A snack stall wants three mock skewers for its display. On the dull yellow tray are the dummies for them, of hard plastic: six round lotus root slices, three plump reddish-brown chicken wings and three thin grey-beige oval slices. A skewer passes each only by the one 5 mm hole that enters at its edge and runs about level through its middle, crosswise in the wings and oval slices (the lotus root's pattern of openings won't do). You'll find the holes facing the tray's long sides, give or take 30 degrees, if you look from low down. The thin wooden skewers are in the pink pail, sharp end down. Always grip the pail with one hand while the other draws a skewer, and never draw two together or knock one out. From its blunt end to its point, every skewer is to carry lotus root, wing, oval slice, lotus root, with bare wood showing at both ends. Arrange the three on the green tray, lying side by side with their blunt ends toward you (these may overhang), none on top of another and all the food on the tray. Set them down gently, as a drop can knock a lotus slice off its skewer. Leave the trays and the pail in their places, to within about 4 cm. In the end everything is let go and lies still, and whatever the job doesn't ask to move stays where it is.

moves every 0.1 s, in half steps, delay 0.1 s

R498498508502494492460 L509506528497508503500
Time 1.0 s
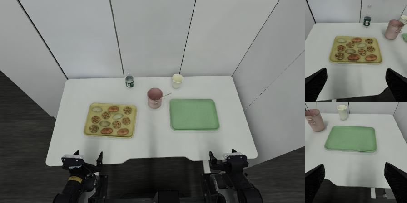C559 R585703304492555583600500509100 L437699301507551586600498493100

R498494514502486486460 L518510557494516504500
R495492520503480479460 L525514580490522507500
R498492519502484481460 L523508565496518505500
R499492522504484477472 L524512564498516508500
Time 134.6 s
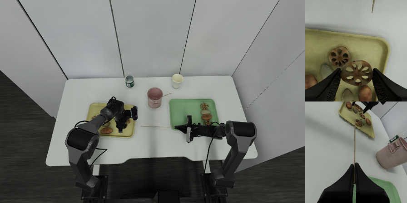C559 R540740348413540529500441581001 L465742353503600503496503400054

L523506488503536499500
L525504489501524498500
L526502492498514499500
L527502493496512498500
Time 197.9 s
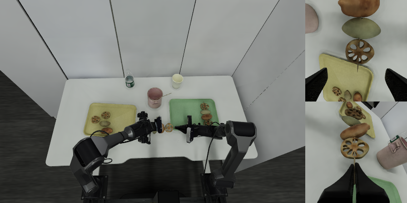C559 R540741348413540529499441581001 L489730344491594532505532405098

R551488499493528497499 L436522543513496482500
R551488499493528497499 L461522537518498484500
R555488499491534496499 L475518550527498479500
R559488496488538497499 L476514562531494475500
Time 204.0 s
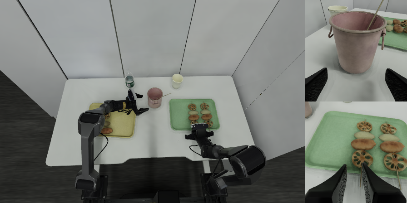C559 R566740350492563577598490519025 L496745391585541532536498407098

R447464553505458474500
R449464549505458474500
R452464548505458474500
R455462545505460474500
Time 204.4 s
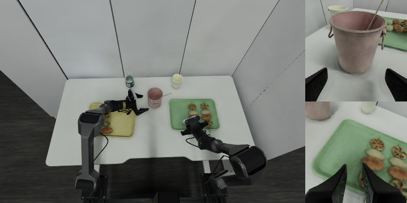C559 R558735357483564575588476541025 L496745391585541532536498407098

R456462544505460474500
R459464541506460472500
R462464540506460472500
R463466538504460471500
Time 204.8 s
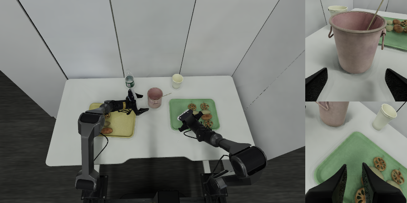C559 R551729363475565572573463558025 L496745391585541532536498407098

R466468535503460470500
R469470534503462469500
R472470531503462469500
R475470530503464469500
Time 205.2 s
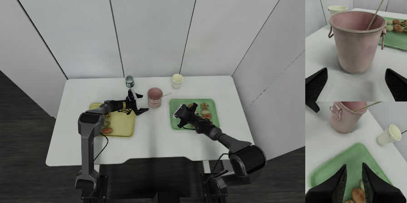C559 R545724368470568567551452571025 L496745391585541532536498407098

R476468529502464468500
R478468529502464468500
R479468528502464468500
R479470526502464468500
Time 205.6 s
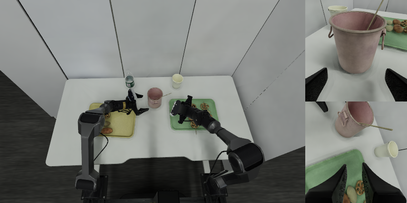C559 R541718372469572562526444579025 L496745391585541532536498407098

R482470525502464466500
R483470523502464466500
R483470523502464466500
R483470523502464466500
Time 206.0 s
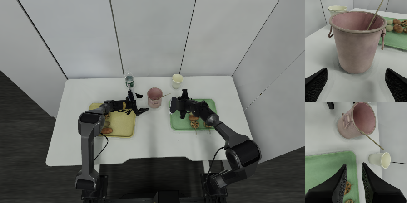C559 R539713376470577556499441581025 L496745391585541532536498407098

R483470523502464466500
R483470523502466466500
R484470521502466466500
R484470521502466466500
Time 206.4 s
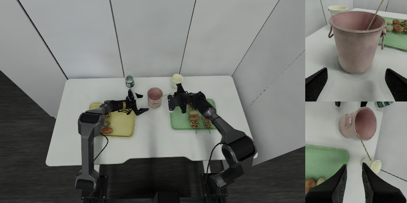C559 R536707379474581552473442577025 L496745391585541532536498407098

R484472521502466466500
R483472523502466466500
R481474522504464467500
R488484517502476477500
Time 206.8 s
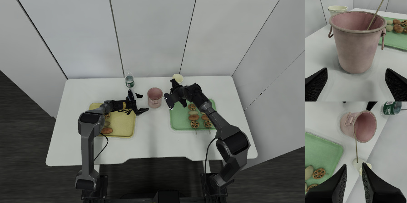C559 R533702382479585549448448568025 L496745391585541532536498407098

R494494508501488487500
R498500505501496494500
R498502505
R498500505
